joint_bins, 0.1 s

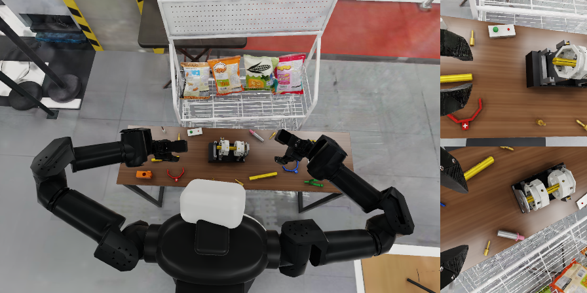R joints -51 -79 52 -131 -42 60 31, 426 -263 188, 33 31 -89, 89 -41 18, 80. L joints -123 60 -138 -131 57 44 -13, 398 200 151, 25 -24 -94, -97 -6 -24, 36. Camera 4 -26 1327, 35 2 -94, 5 -100 -1

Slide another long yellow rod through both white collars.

128 128 128 128 128 128 128 204 130 133 129 130 125 128 123 93
